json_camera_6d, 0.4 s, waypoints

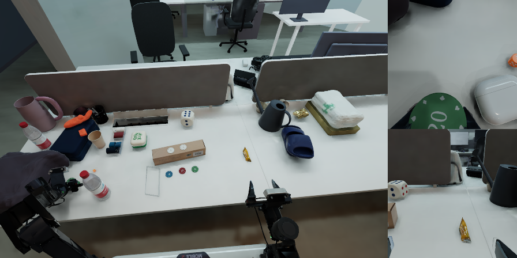R 275 219 706, -6 -77 64, 100 -5 3, 88. L -611 269 879, -14 -7 99, 98 -16 13, 39. Camera 867, -1 -67 -75
{"right": {"position": [0.275, 0.219, 0.706], "rotation": [-0.009, -0.642, -0.767, 0.998, -0.054, 0.033], "gripper": 0.088}, "left": {"position": [-0.611, 0.269, 0.879], "rotation": [-0.153, -0.984, -0.092, 0.978, -0.164, 0.127], "gripper": 0.039}}

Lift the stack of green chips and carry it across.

{"right": {"position": [0.275, 0.219, 0.706], "rotation": [-0.009, -0.642, -0.767, 0.998, -0.054, 0.033], "gripper": 0.088}, "left": {"position": [-0.612, 0.266, 0.876], "rotation": [-0.158, -0.983, -0.091, 0.977, -0.168, 0.128], "gripper": 0.025}}
